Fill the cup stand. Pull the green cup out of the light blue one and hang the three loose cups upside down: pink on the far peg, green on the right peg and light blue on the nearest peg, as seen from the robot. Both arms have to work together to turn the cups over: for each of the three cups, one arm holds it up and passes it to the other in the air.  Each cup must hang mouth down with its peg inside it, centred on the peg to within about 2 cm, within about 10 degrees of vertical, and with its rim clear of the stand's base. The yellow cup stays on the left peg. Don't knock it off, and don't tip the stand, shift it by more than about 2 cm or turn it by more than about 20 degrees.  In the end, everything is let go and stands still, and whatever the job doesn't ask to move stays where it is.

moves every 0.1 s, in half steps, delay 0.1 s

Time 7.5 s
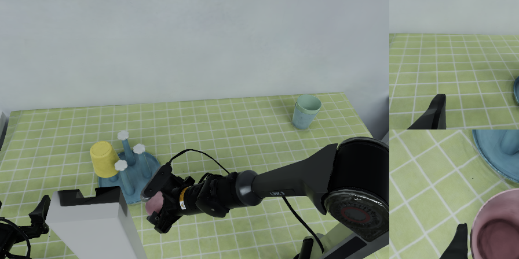C549 R478664326446580526543500590075 L410637323498529596599491505101

R500424500498506504490 L537470519505512462500
R498406502495512512490 L537468519505512462500
R498418502495512512490 L529468514504508470500
R500430500490518519490 L531466515505510468500
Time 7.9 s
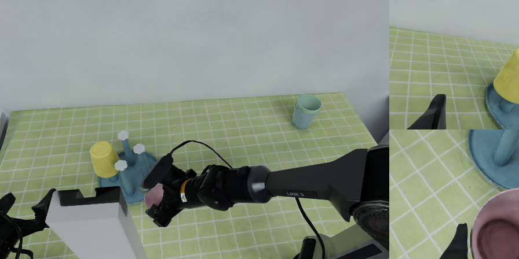C549 R478654326445579527546501589075 L415634325508527596597474499101

R502438500486524525490 L535464517503510466500
R502440502483530533490 L541460517503512460500
R504442502481532535490 L543458515501514458500
R504448502481532537490 L545458514501514458500
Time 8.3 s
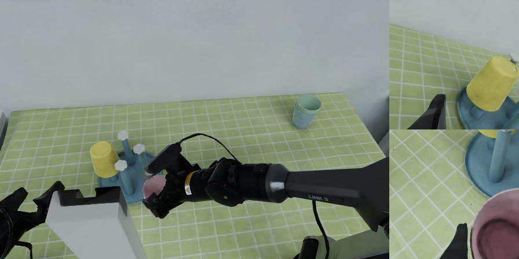C549 R478644327439573530555512582075 L420631327518525595590458494101

R504450502481532539490 L545460514499514458500
R504452504481530539490 L545460514497514460500
R504452504481528539490 L545460512495514459500
R504452504483526539490 L547462510495514459500
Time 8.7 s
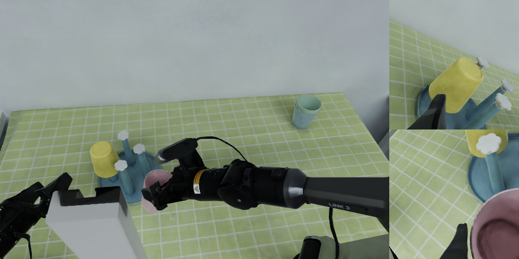C549 R478637327432564534565532569075 L427626328531522593579439489101

R504452504481526541490 L548462508493514459500
R504454504481526543490 L548462506493514459500
R504454504479526542490 L548462506491514459500
R504454504479524542490 L548462504491514461500
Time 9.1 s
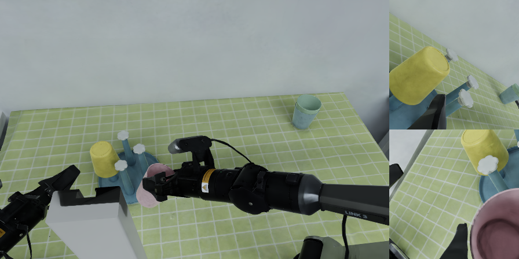C549 R478631327425554538565551556075 L434622329542519589563424486101

R506454504479522542490 L548462502489516461500
R506454504478520544490 L548462500489516463500
R506454504478518544490 L550462498487516463500
R506454504478516544490 L550464498487518463500
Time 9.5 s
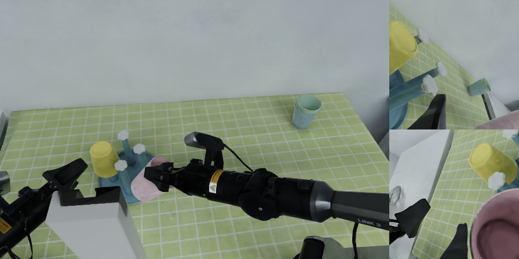C549 R479625328420542543558571540075 L441618329552516584545412488101

R506454502478514544490 L550464496487518465500
R506454502478512544490 L551464492487518465500
R506452502478512544490 L553462490487520467500
R506452502481510543490 L553464488484520469500
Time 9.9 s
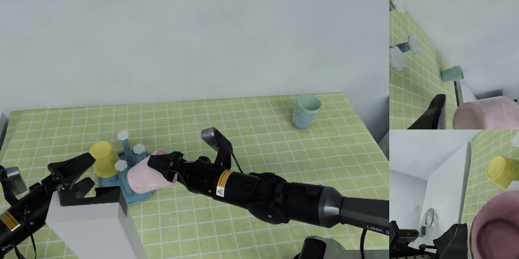C549 R480619329416529546543587524075 L449615328562512578527404494101

R506454502483510541490 L549464488484518471500
R504464502487506531490 L537472491490514477500
R504466502488506527490 L531474492491512481500
R504468502488506527490 L529476492493512483500
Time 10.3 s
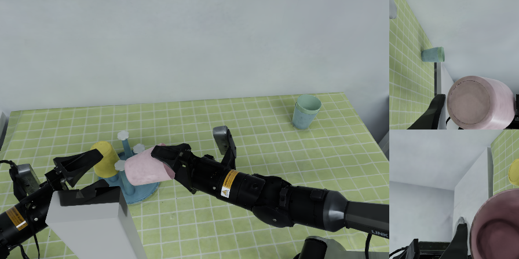C549 R481614330414518547527595513075 L455612326569509572512401501101

R504470500490504525490 L529476492493510485500
R504470500490504523490 L525478492495510486500
R504476500495502518490 L518480495497508490500
R504474502492504519490 L518482497497506490500
